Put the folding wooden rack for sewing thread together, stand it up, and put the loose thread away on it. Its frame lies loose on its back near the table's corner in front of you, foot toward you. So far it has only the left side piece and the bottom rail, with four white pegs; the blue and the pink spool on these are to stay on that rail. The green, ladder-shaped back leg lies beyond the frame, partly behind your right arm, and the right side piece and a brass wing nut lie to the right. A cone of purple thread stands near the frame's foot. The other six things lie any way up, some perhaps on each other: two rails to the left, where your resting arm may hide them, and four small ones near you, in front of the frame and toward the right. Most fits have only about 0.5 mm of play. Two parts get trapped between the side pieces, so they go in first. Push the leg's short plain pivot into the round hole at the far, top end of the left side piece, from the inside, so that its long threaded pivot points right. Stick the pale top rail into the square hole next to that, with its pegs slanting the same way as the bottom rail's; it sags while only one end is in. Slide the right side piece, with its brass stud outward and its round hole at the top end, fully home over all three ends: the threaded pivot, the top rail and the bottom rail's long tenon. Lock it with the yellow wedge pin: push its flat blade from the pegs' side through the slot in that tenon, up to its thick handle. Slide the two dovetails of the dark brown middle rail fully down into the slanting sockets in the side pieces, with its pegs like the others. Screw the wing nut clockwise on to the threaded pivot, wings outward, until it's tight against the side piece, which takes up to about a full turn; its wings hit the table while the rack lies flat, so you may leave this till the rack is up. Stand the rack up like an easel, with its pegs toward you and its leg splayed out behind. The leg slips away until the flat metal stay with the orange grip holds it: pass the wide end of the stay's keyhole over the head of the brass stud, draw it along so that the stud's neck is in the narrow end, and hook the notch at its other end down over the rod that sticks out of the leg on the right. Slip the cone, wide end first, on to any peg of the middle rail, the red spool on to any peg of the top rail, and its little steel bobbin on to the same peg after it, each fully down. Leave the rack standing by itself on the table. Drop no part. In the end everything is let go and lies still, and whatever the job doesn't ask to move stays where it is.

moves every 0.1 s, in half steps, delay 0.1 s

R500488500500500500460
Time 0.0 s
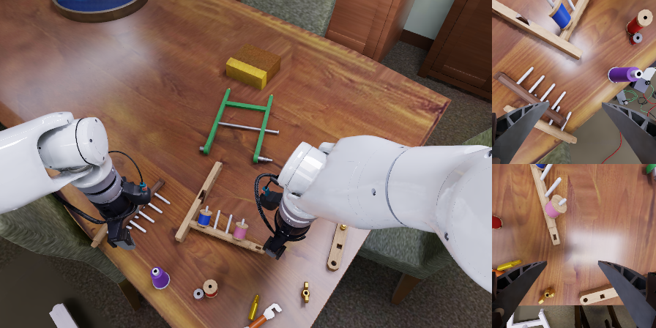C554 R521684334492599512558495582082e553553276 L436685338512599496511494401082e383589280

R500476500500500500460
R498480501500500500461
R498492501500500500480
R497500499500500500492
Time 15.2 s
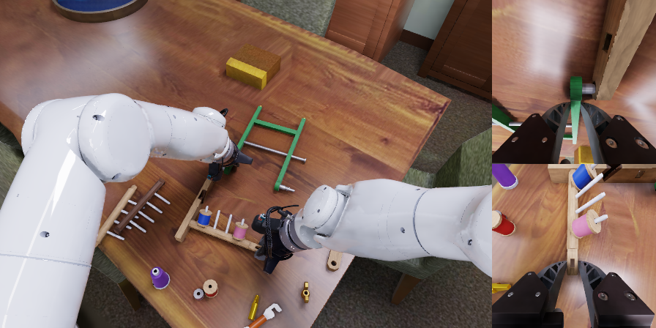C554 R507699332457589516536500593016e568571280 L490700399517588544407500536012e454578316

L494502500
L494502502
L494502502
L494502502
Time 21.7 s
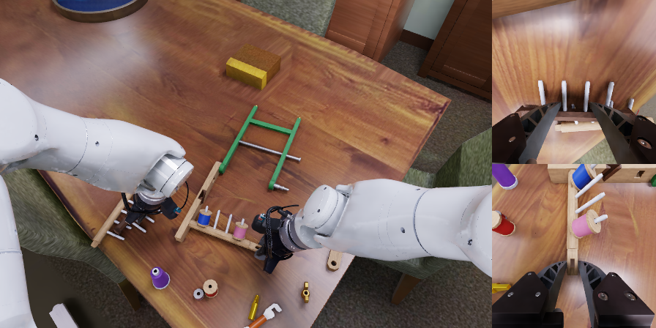C554 R507699332457589516536500593016e568571280 L434700359465592518449498414045e426570311

L500500500500500500460
L499500498500500500464
L499500498500500500464
L500500500500500500464
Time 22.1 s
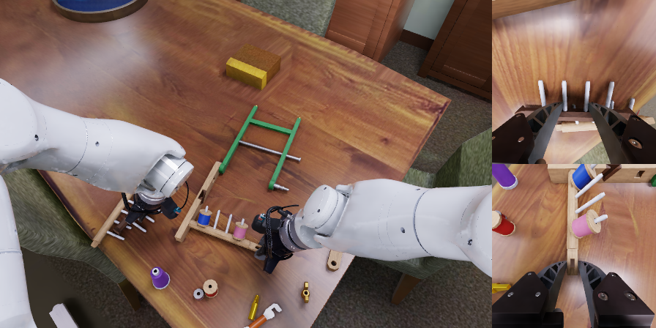C554 R507699332457589516536500593016e568571280 L434700359466592519449498414036e426570311

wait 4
L500456500
L500410500
L501432504
L499478503
L496502493
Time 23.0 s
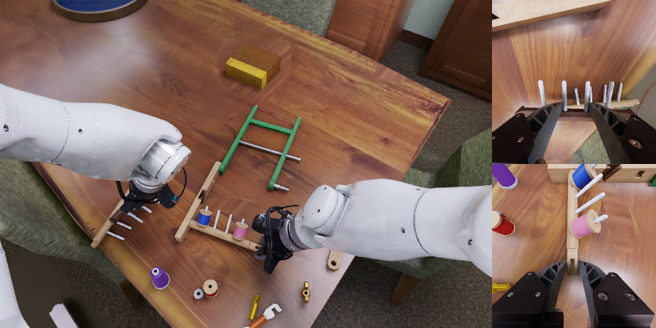C554 R507699332457589516536500593016e568571280 L435689360466592520449499414036e423562307

L498500494
L499500496
hold
hold
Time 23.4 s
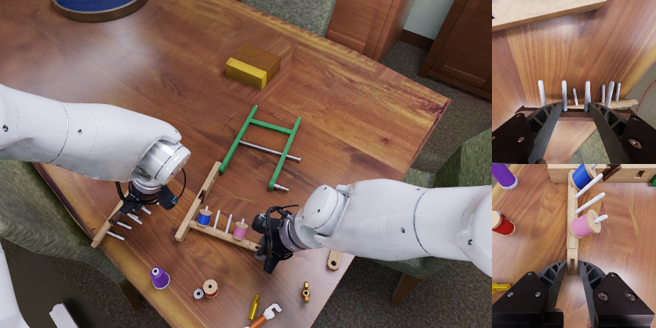C554 R507699332457589516536500593016e568571280 L434689359466592519449499414036e423562307

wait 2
L513512500499492496490e502512508
L541538495498472488490e507542521
L563560486496456482490e509566529
L556554484494462483490e507558523
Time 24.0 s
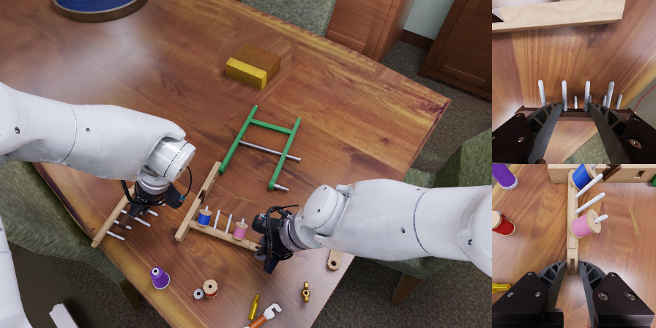C554 R507699332457589516536500593016e568571280 L437692359467593515457500410036e424565309

L529528493497482490490e503530510
L509506501
L503500503
L503500503
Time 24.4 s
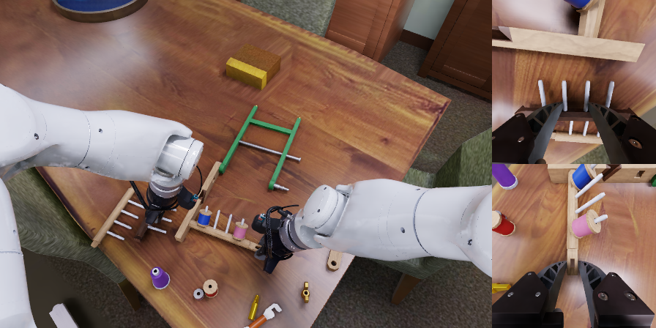C554 R507699332457589516536500593016e568571280 L444699357472596508473500404036e424573312

L505500503
L505500503
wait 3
L500502500
L500504500
L500506500
L500506500
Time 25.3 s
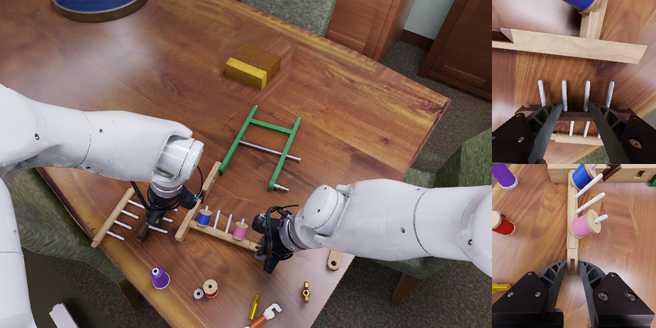C554 R507699332457589516536500593016e568571280 L444699357472596508473500404036e425573312

L500506500
L500506500499502503490
L500506500
L499506498
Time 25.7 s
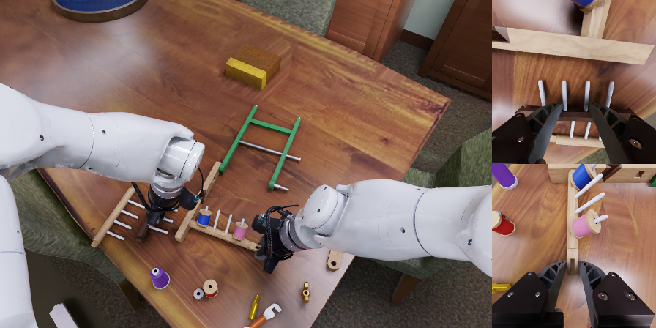C554 R507699332457589516536500593016e568571280 L444700357472596508473500404036e425574312

L499506498
L499506498
L499504498
L500500500
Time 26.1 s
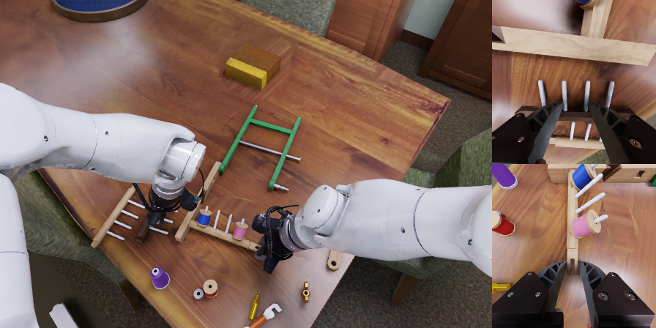C554 R507699332457589516536500593016e568571280 L444701357471595508472500404036e426574313

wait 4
L499500498500500500514
L499500498500500500513
L499500498500500500511
hold
hold
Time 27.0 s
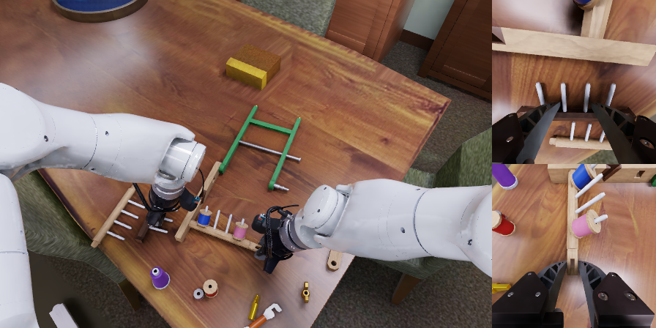C554 R507699332457589516536500593016e568571280 L444701357471595508472500404048e426574313

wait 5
L506476500
L514452498
L512452498
L504466499
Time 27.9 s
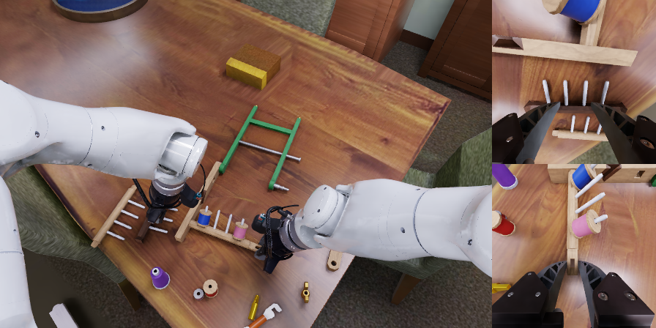C554 R507699332457589516536500593016e568571280 L446695357472595508472500404048e425571312

L497484497
L497494499
L497500497
hold
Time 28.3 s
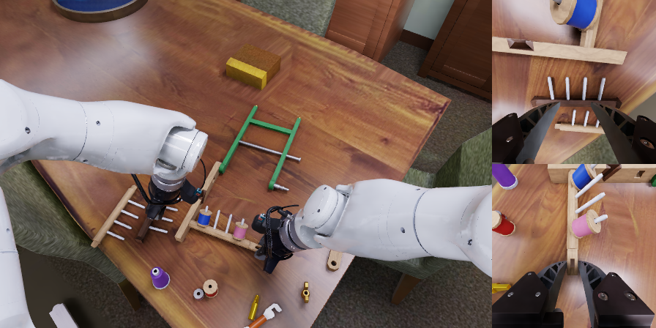C554 R507699332457589516536500593016e568571280 L446692357471595508472500404048e424568310

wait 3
L471498509500504500500e489494493
L411496525502510499500e462482479
L365496525502514499500e440474465
L383498509500510500500e450480468
L444500497e475490483
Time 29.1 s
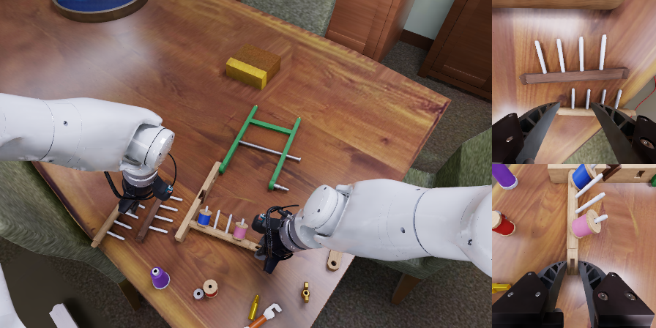C554 R507699332457589516536500593016e568571280 L429692360473596510464500407048e418565307

L489500499
hold
hold
hold
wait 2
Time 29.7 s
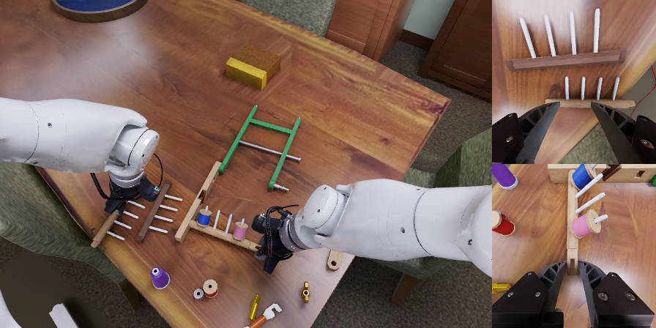C554 R507699332457589516536500593016e568571280 L425692360473596511464500407048e416565305

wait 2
L495520504e502512506
L485556507e508536518
L478568503e509544522
L487540498e506526513
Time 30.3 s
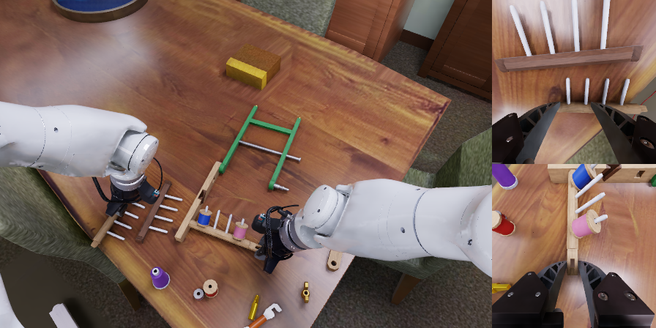C554 R507699332457589516536500593016e568571280 L424696361473596512463501407048e416567306

L498510501
L503500503
hold
hold
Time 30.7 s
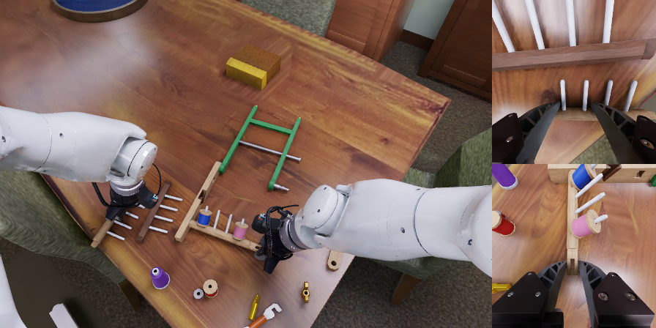C554 R507699332457589516536500593016e568571280 L422701361473596511463500407048e417570308

L503500501500498500460
L503500501500498500460
L500500500500500500464
L500500500500500500464
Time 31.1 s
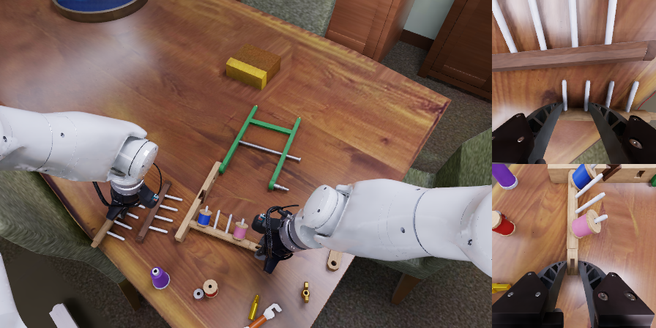C554 R507699332457589516536500593016e568571280 L422701361473596511464500407036e417570308

L500500500500500500464
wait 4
L500474500
L500450500
L535436510504486492490
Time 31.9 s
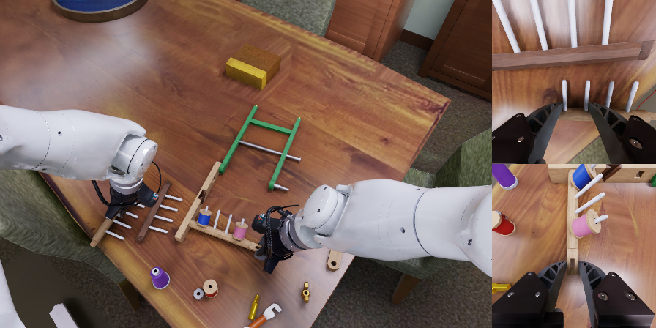C554 R507699332457589516536500593016e568571280 L422700361473596511464500407036e416570307

L568438514507472483490
L588438520510470478490
L588438520510470478490
L590438519508470479490
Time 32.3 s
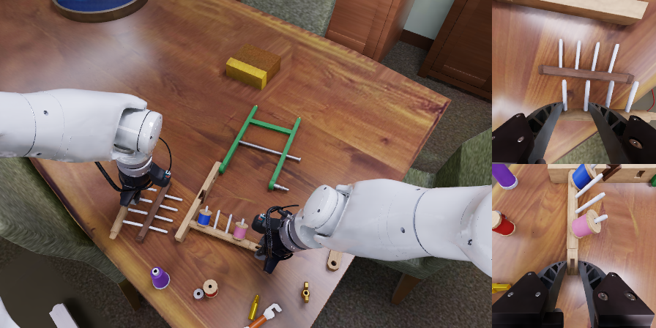C554 R507699332457589516536500593016e568571280 L432687364480597511480507402036e415564304

L590436519508470479490
L588436524510470480490
L588434526512470479490
L588436524510470478490
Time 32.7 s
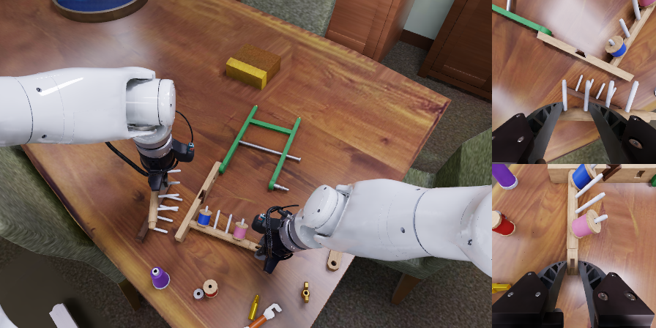C554 R507699332457589516536500593016e568571280 L452674367493599514507515401036e415562303

L590434523510468478490
L588436524512468479490e517486501
L589438522510470478490e520482502
L549460514507484489490
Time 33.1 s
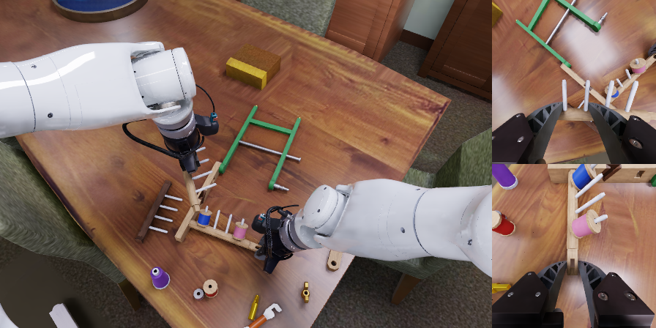C554 R507699332457589516536500593016e568571280 L470661372504598521533518408036e416561303

L517486507
hold
hold
hold
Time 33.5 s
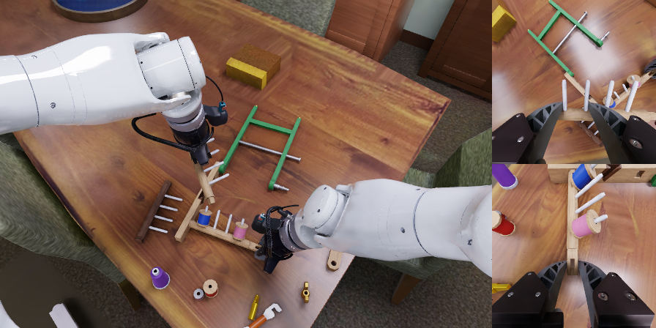C554 R507699332457589516536500593016e568571280 L474658373506597523538520409036e417560304

hold
L506504500499502498490e503502501
L520512504500502494490e504506505
L540524506503502489490e503514510
L557534509507502483490e504522513
L574544508507502477490e503530516
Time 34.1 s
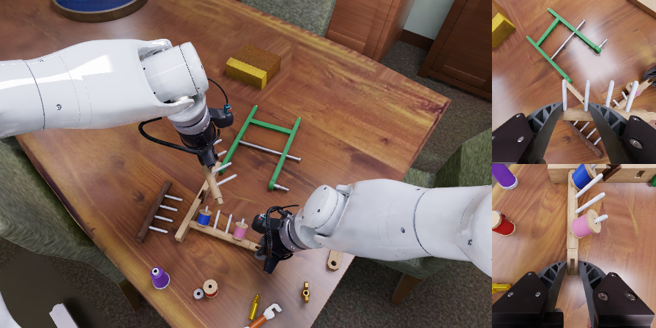C554 R507699332457589516536500593016e568571280 L480661374512596525538519409036e418562305

L580548506508496472490e504538518
L582550507507490470490e504542520
L578550508507482468490e506546519
L567548512507474468490e506548517
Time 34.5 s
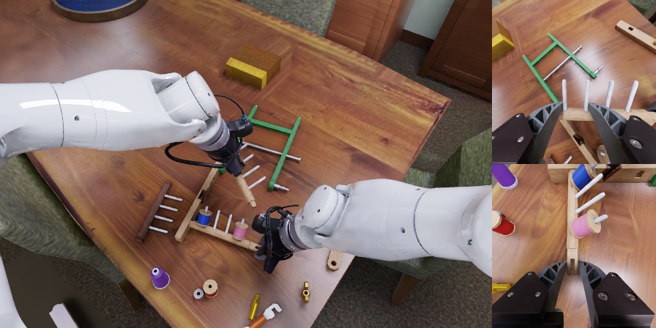C554 R507699332457589516536500593016e568571280 L495668377528591532544517412036e418569308

L548550512505468471490e503550516
L526552510503460476490e502552512
L504558507500456481490e501552510
L487558500497454484490e501548508
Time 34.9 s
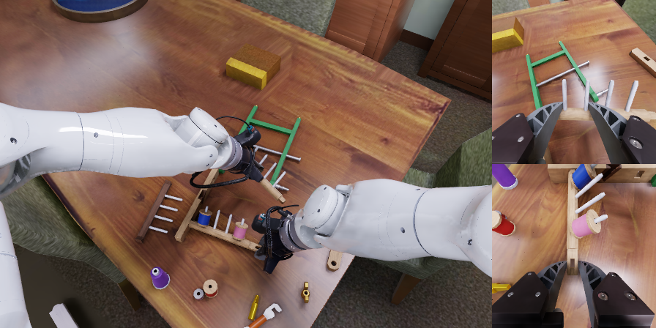C554 R507699332457589516536500593016e568571280 L505679381537581546570509429036e419580311

L468560493492454490490e499542504
L462556487492458494490e499538503
L462550485493466498490e499532503
L470540485494474500490e500522500
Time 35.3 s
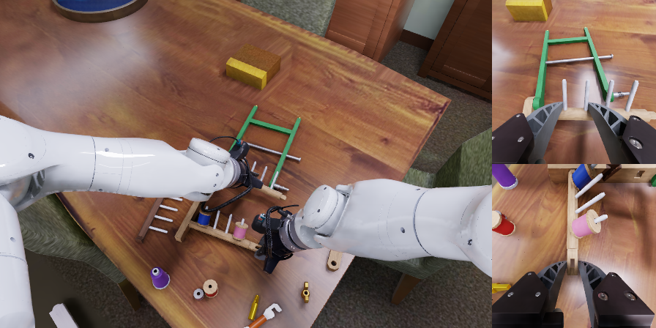C554 R507699332457589516536500593016e568571280 L498690380526580553589501455036e419588312

L480524490496484499490e500514500
L496508495e500504500
hold
hold
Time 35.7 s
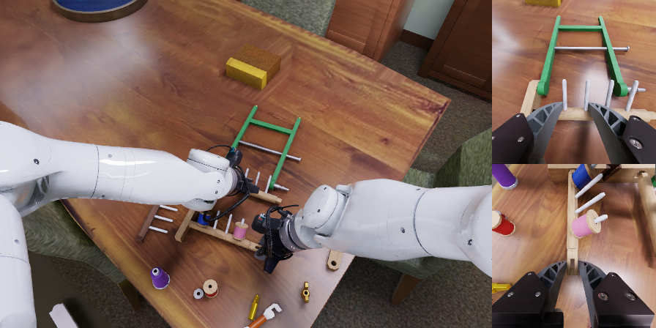C554 R507699332457589516536500593016e568571280 L495695378521582554593500464036e419591312

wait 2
L500500500
L497502499
L497504497
L494504500
L492504501
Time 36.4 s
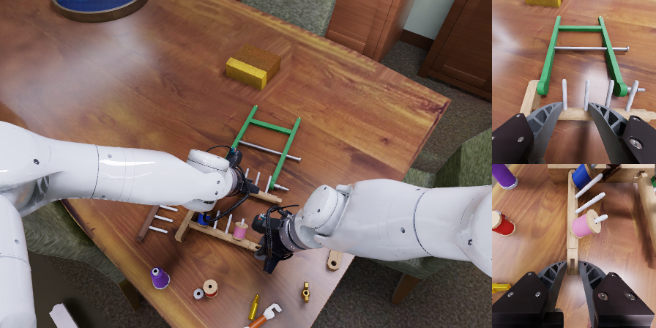C554 R507699332457589516536500593016e568571280 L495695378521582554593500464036e419591312

L492502501
L494502502
L496502501
L494500502
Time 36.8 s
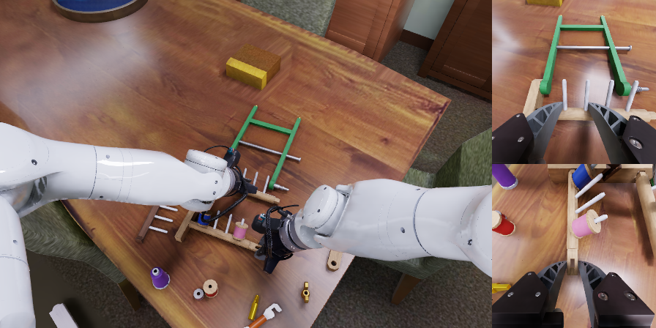C554 R507699332457589516536500593016e568571280 L494695379521582554593500464036e418591312

L492500502
L495500504
L497500503
L495500504
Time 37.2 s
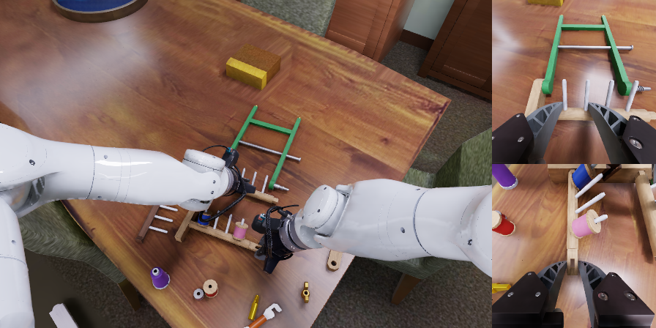C554 R507699332457589516536500593016e568571280 L493695379521582554593500464036e418591312

L493500504
L491500505
L491500505
L489500506
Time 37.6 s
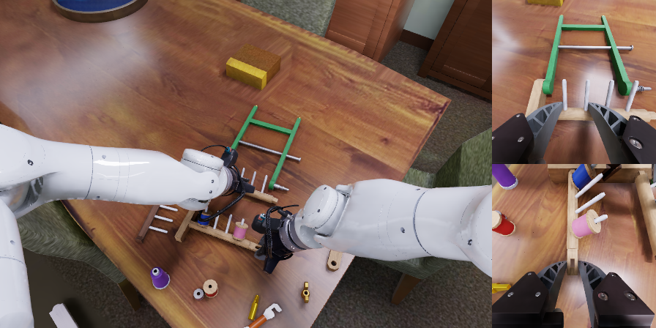C554 R507699332457589516536500593016e568571280 L492695379521582553593499464036e417591312

L489500506
L489500506
L491500505
L491500505
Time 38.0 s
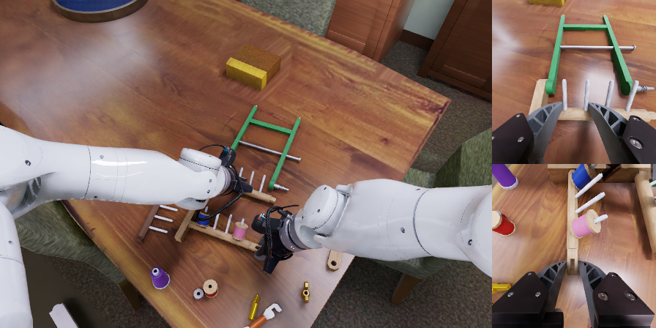C554 R507699332457589516536500593016e568571280 L491695379521582554593500464036e417591311

L491500505
L495500504
L497500503
hold
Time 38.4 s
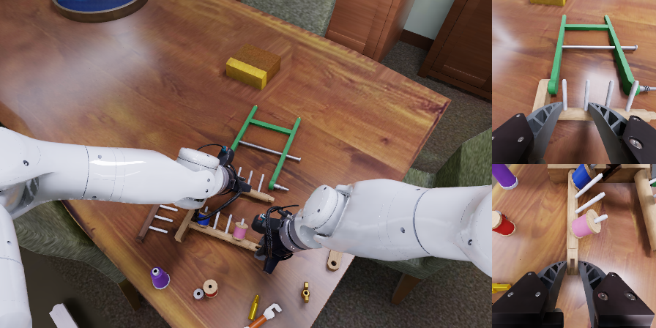C554 R507699332457589516536500593016e568571280 L490695380521582554593500464036e416590311

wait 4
R500500500500500500514
R500500500500500500512
R500500500500500500510
hold
hold
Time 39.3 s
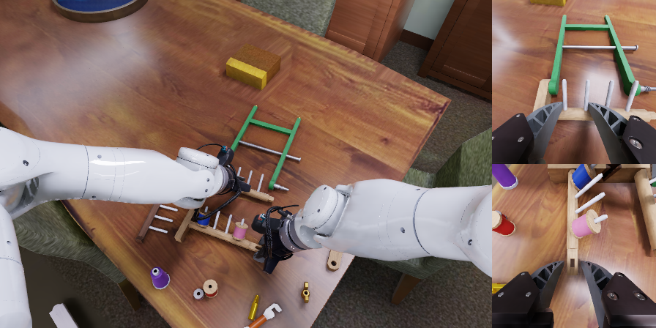C554 R507699332457589516536500593027e568571280 L490695380521582554593500464036e416590311

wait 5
R511478496
R523456493
R527460500514490498500
R527476504527480493500
R525484500529476493500
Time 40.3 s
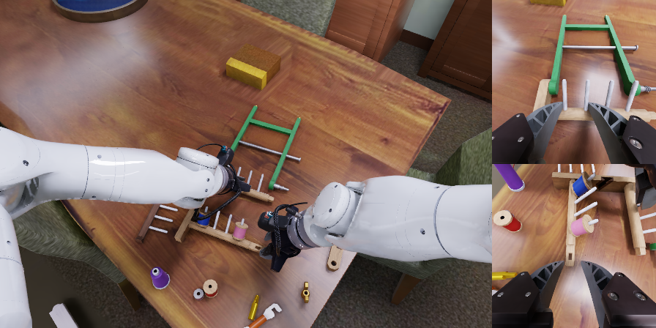C554 R511693332457588521531493595027e571565277 L490695380521582554593500464036e416590311

R526484502529474493500
R528486503529476493500
R528486501529476491500
R528486501528476489500
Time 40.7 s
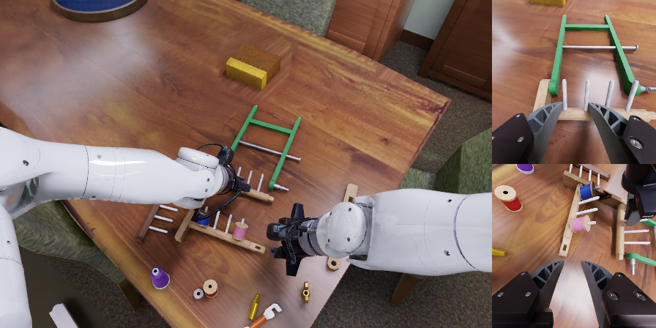C554 R515690333457584532512471595027e572561274 L490695380521582554593500464036e416590311

R526486502528478489500
R526486502528478489500
R525486500527476487500
R526486502529476484500
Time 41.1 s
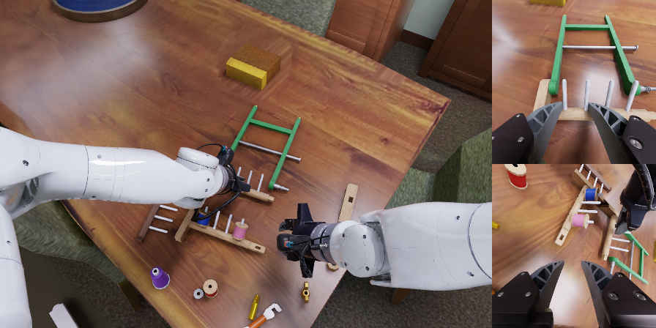C554 R520686334457580542493451587027e572557273 L490695380521582554593500464036e416590311

R526488502529476484500
R528488501526478483500
R530488503524478482500
R528486503524476482500
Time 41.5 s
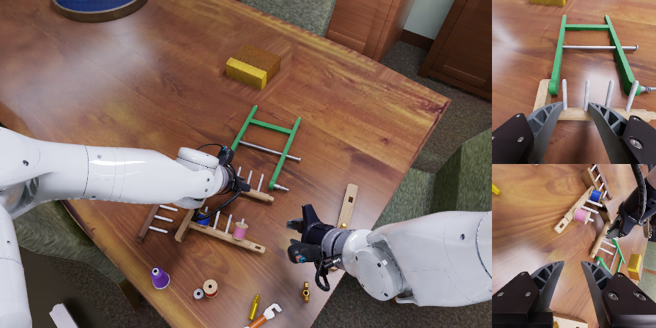C554 R525683336458575551472436572027e571554272 L490695380521582554593500464036e416590311

R528486503525476479500
R530486503525476479500
R528486503523476480500
R531488505520476479500
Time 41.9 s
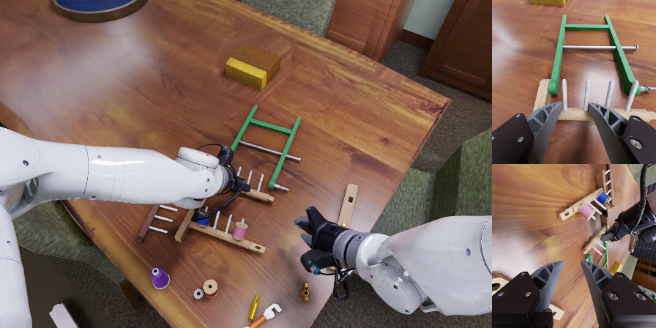C554 R530680337458571556454430554027e569553271 L490695380521582554593500464036e416590311

R528486503520476477500
R531484505522476476500
R529484505520474477500
R531486505517474475500
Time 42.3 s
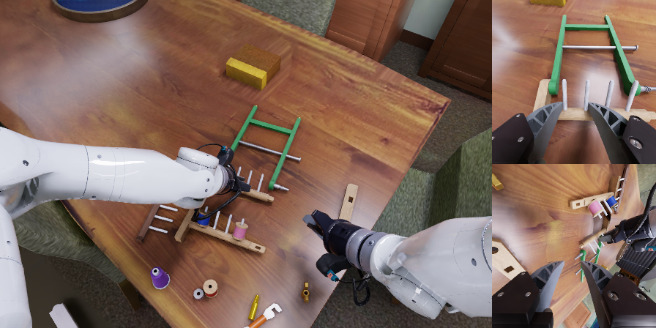C554 R535677338459568560435432533027e566551271 L490695380521582554593500464036e416590311

R532484507517472475500
R532484507515472476500
R534484508515472476500
R532484508516470478500
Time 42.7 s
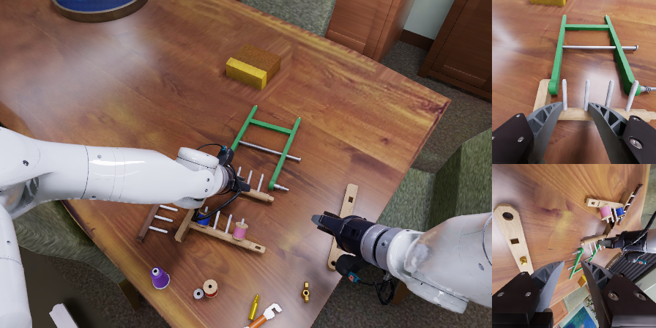C554 R541674339457568560418443507027e561549271 L490695380521582554593500464036e416590311

R532484507514470479500
R532486507513470477500
R532484508513470477500
R532484508512468479500
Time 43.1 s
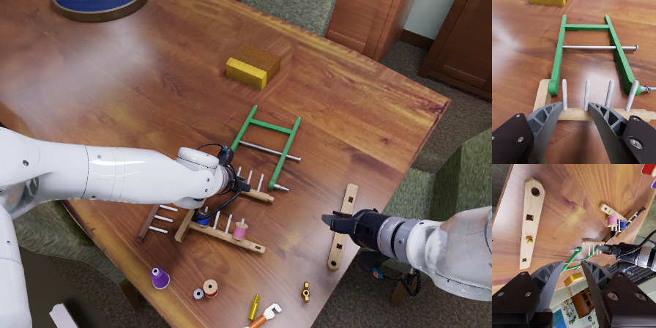C554 R546670340455569557412457482027e558549272 L490695380521582554593500464036e416590311

R532484508510466480500
R532486507510466480500
R530486507511466482500
R530486507510466484500
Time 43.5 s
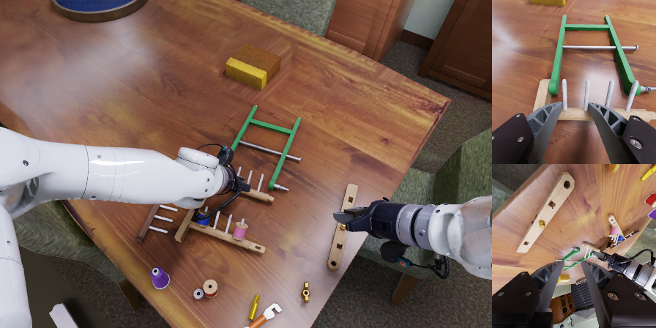C554 R552667341451571551414471457027e556549273 L490695380521582554593500464036e416590311

R530486507510466484500
R530486507510464484500
R529488505508464485500
R530488507508464487500
